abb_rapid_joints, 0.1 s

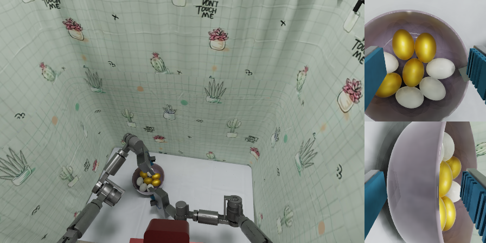R joints -38 108 -4 -60 -3 38 -7, 426 166 65, 61 65 -46, 47 17 87, 55. L joints -156 -98 123 -53 -43 102 35, 522 168 194, 1 -29 -96, -96 -29 7, 60. Camera -63 -39 1223, 69 3 -72, 6 -100 1
T_ROB_R: MoveAbsJ [-37.9,108.3,-4.0,-60.0,-3.5,38.0,-7.1], vmax, fine, tool0;
T_ROB_R: g_MoveTo 55.0;
T_ROB_L: MoveAbsJ [-156.2,-97.7,123.3,-53.0,-43.5,102.5,34.5], vmax, fine, tool0;
T_ROB_L: g_MoveTo 59.9;

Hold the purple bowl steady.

T_ROB_R: MoveAbsJ [-39.5,108.7,-1.4,-58.4,-4.0,36.7,-10.2], vmax, fine, tool0;
T_ROB_R: g_MoveTo 47.2;
T_ROB_L: MoveAbsJ [-155.7,-98.6,124.2,-50.9,-42.4,101.0,34.0], vmax, fine, tool0;
T_ROB_L: g_MoveTo 58.9;
